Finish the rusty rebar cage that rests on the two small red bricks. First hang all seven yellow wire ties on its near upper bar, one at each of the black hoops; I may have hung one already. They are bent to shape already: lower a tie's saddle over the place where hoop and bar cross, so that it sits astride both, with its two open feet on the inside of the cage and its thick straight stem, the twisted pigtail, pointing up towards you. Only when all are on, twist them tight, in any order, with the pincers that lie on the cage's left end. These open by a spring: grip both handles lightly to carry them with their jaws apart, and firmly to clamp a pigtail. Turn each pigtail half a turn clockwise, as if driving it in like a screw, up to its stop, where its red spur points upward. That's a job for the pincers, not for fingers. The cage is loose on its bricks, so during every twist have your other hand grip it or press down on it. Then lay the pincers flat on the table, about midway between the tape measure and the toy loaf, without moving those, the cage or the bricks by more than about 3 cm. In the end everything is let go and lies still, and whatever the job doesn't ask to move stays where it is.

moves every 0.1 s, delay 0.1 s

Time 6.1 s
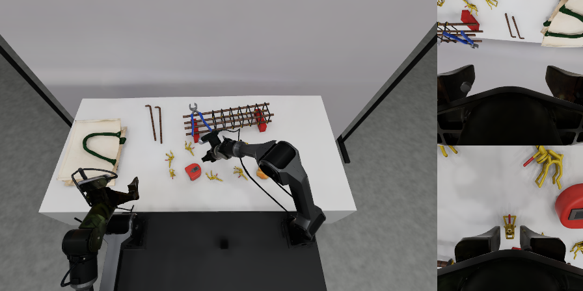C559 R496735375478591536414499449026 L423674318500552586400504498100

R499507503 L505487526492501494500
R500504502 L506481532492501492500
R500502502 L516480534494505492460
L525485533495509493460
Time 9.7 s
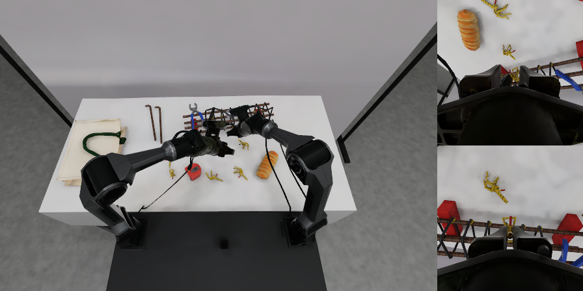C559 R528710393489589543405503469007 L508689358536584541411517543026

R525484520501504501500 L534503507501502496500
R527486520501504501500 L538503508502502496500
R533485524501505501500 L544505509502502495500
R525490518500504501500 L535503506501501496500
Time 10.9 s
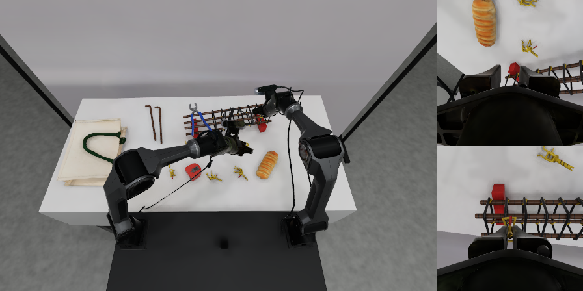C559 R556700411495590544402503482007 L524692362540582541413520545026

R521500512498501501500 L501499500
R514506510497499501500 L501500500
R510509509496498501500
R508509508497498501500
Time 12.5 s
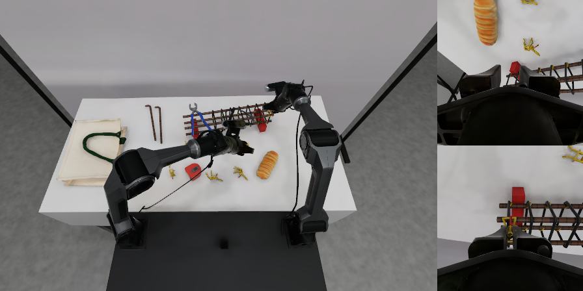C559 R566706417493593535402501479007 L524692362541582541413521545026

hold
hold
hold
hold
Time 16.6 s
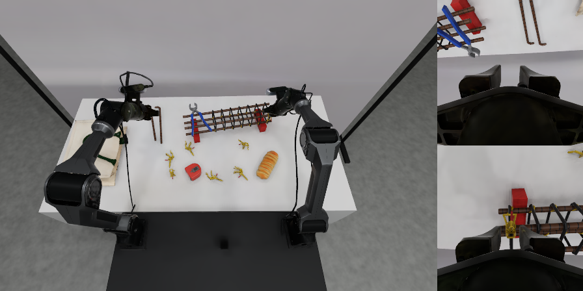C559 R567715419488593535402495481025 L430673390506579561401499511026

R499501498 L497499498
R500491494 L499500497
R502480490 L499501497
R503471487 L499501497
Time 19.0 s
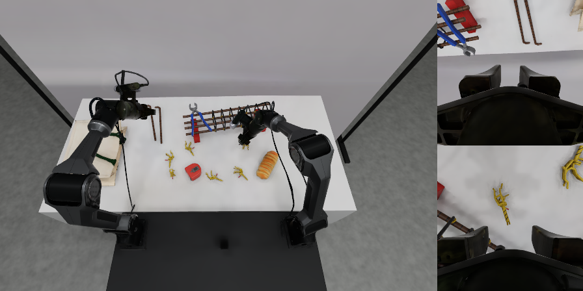C559 R530720388477595521445505417058 L429672389506580560401499511026

R475503482503486499500
R473505480503485499500
R471506478503484499500
R476504482503486499500
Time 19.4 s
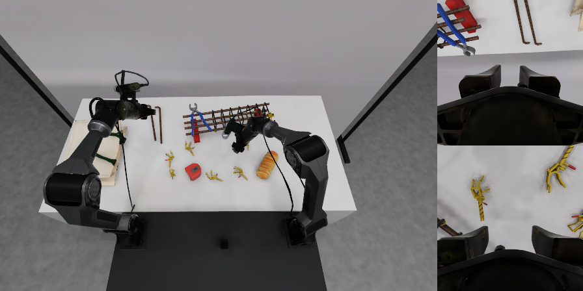C559 R523723381476595518460507409057 L429672389506580560401499511026

R475505480503485499500
R472507478503483498500
R477507481503486499500
R475509479503485499500
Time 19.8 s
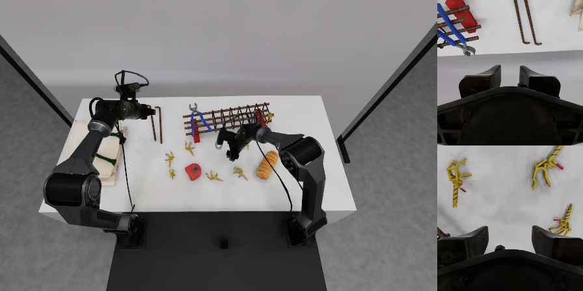C559 R514725374474595516478510403058 L429672389506580560401499511026

R474512476502483498500
R478511479501486498500
R477513478501485498500
R477513478502486499500
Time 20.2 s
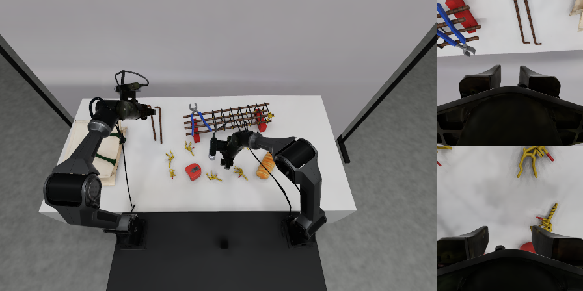C559 R508728367473595513493512401057 L429672389506580560401499511026

R479512479502486499500
R486509486501491499500
R488507489501492499500
R489506490501493499500
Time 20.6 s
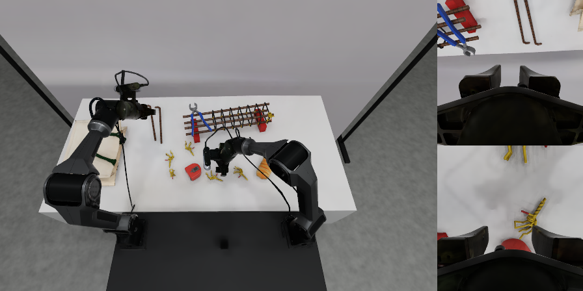C559 R502732360473596511508513401057 L429672389506580560401499511026

R489506491501493500500
R490505492501494500500
R491504493501495500500
R492504494501496500500
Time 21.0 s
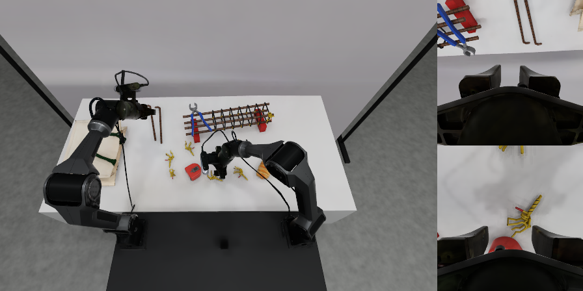C559 R499734358473596509515514402058 L429672389506580560401499511026

R493503495501496500500
R493504495501496500500
R493503495501496500500
R495502497
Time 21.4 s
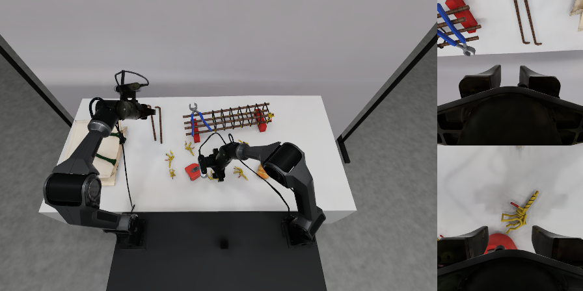C559 R497735356473596509519514403058 L429672389506580560401499511026

R497501499
hold
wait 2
R497509501
R496516501
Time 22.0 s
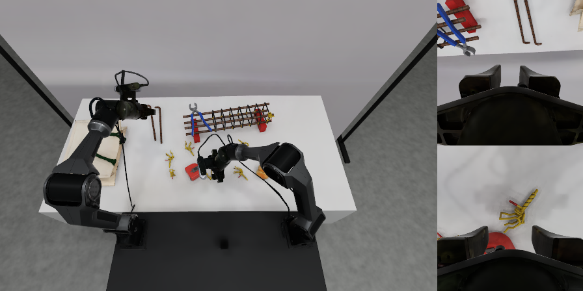C559 R497736355473596509520515403058 L429672389506580560401499511026

R495519502
R496517502
R496513502500501500500
R495509502
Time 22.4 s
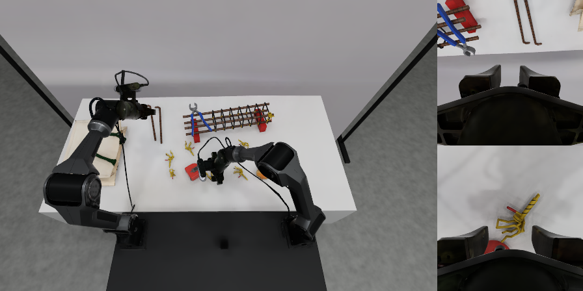C559 R496742355473596508520514403058 L429672389506580560401499511026

R495507503
R496507503
R497506502
R497505502
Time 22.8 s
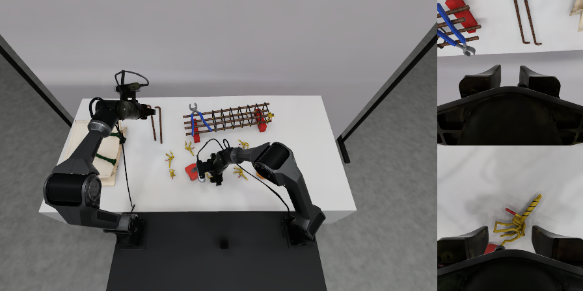C559 R495745355473596508520514403058 L429672389506580560401499511026

R497504502
R497502502
R497501502
R498499502501500501478
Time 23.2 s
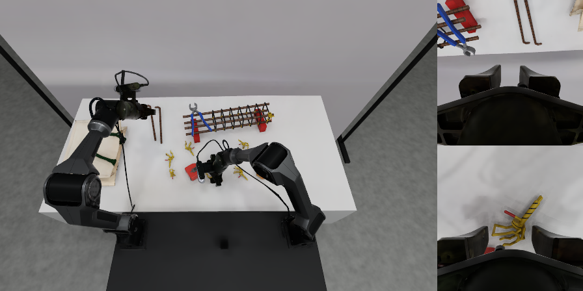C559 R495747355473596508520514403058 L429672389506579560401499511026

R498498502501500501478
R498499501501500500489
R499499501500500500494
R499499501500500500494
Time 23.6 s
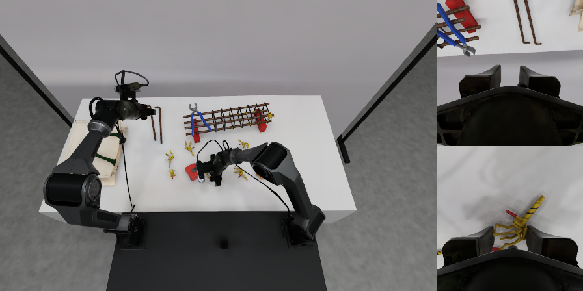C559 R494747356473596509520515403043 L429672389506579560401499511026

R499499501500500500494
R500499500500500500504
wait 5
R502494499
R503488499
R505474498
R508462497
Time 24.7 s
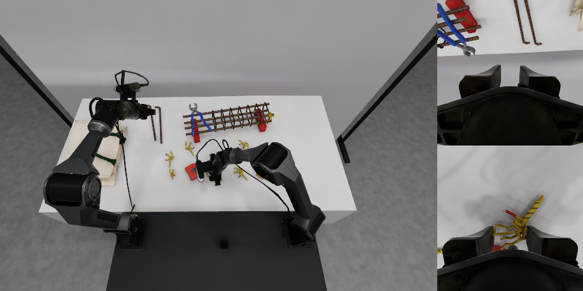C559 R494744356472596509519515403043 L429672389506579560401499511026

R508467497
R512478501496507501500
R515487503493514502500
R518490505490520504500
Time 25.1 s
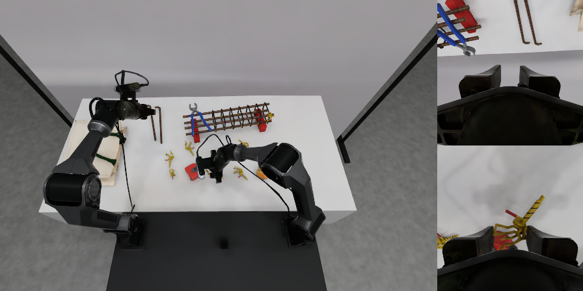C559 R497736355473596508515512402043 L429672389506579560401499511026

R518489504489523505500
R516488504488523506500
R515488504488523506500
R515488504488523506500
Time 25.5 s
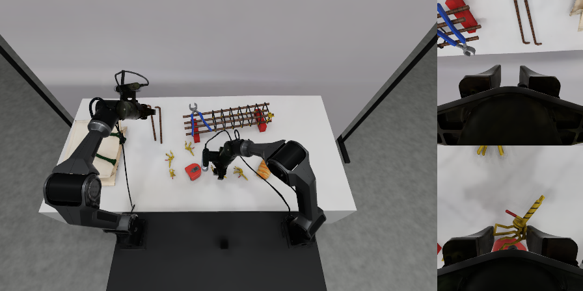C559 R501733357469595504491501400043 L429672389506579560401499511026

R515489503488523506500
R515489503487523506500
R515489503487523506500
R515489503487523506500
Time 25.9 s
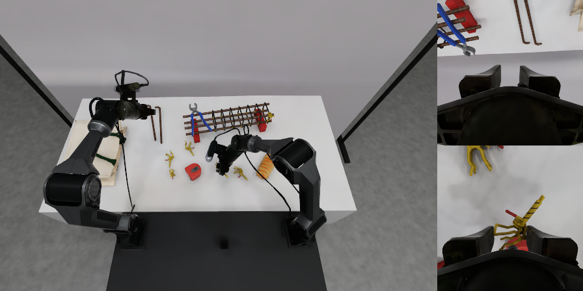C559 R506730358465594500467488407043 L429672389506579560401499511026

R515488503488522507500
R514488503488522507500
R514488503488522507500
R514488503487522507500
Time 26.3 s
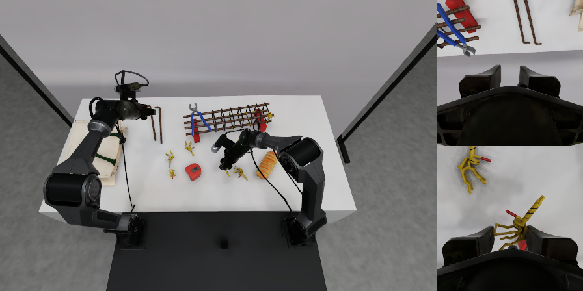C559 R510727360460591498447474419043 L429672389506579560401499511026

R514488503487522508500
R514488503487522508500
R513488503487522508500
R511489502489519507500 L514503496499502499500
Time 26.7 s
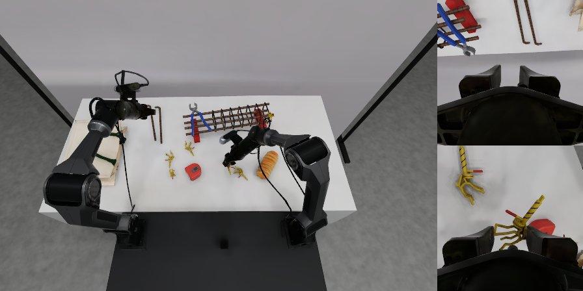C559 R514724361453588496431460439043 L429672389506579560401499511026

R510490501490517507500 L529506491499504498500
R509491501491515507500 L540508488498505497500
R506492500494510505500 L530508490498504498500
R506492501494510505500 L529508490499504498500
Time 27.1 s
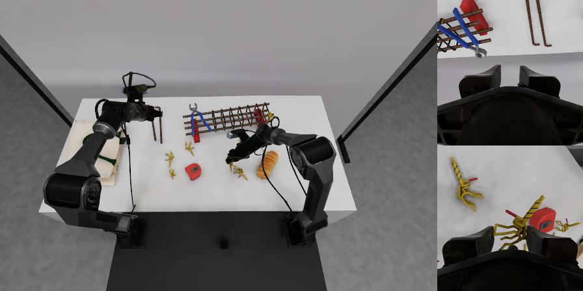C559 R517722362448585496425451456043 L439673386511580559401503515026

R506491501493511505500 L533508489499505498500
R508491501492513506500 L540508487499506498500
R506492500494510505500 L529506491499505499500
R506492500494510505500 L529506490500504499500
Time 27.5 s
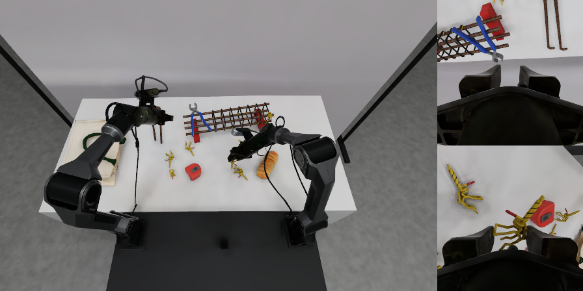C559 R518721363444583496422446468043 L450674383517580557402506521026

R507492501493511506500 L533507489500505499500
R508491502492513507500 L541508487499506498500
R506492501494510506500 L529507491499505499500
R505492501494510506500 L530508491499504499500
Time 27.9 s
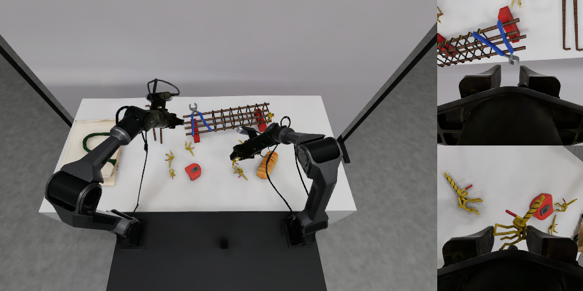C559 R521719364440580497422441481043 L460674380522580556404508526026

R506492500493511506500 L534510491499505499500
R507491501492512507500 L541510489499506498500
R506492500494509506500 L530509492499504499500
R505491501494510506500 L531508492499504499500
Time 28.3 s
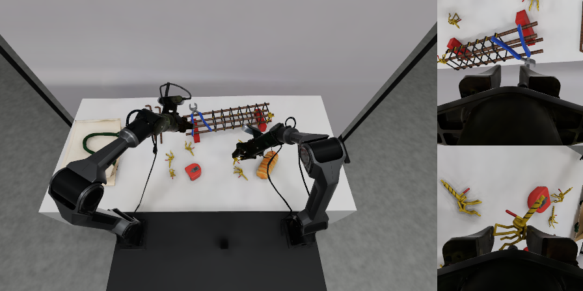C559 R522718364436577499423436494043 L471676376526580554406510531026

R506491501493511506500 L535508492499505498500
R507490501492513507500 L542508490499506498500
R505492501494509506500 L531506494500504498500
R505491501494509506500 L532506494500503498500
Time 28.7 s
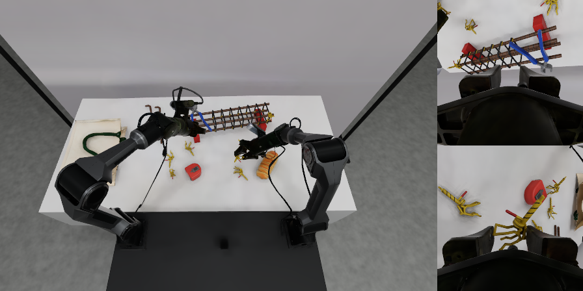C559 R524716365433574501426433507043 L481678373531581551408513536026

R506491501493510507500 L535507493499504498500
R508491501492513508500 L543509490499505498500
R506492500494510507500 L532507493499504499500
R505491501495510507500 L532509493499503499500
